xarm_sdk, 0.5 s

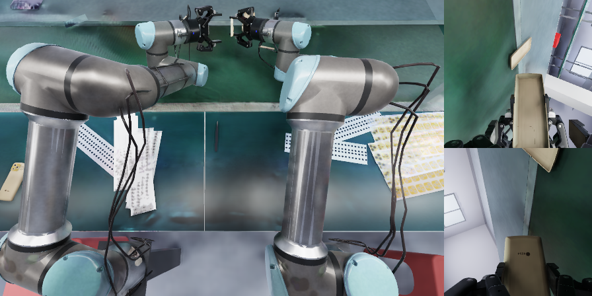R 892 -35 124, 58 74 -34, -49 -2 -87, 55. L 842 14 154, 52 -79 -32, 50 -2 86, 87. Camera 76 0 769, 39 1 -92, 1 -100 -1
right.set_servo_cartesian([891.7, -34.8, 124.3, -111.5, 20.5, -46.3])
right.set_gripper_position(531)
left.set_servo_cartesian([842.1, 14.0, 153.6, 110.6, 22.8, 41.8])
left.set_gripper_position(849)

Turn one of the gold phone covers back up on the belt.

right.set_servo_cartesian([890.6, -56.2, 101.0, -125.9, -0.9, -42.0])
right.set_gripper_position(139)
left.set_servo_cartesian([844.5, 35.1, 156.6, 110.3, 22.5, 41.8])
left.set_gripper_position(850)
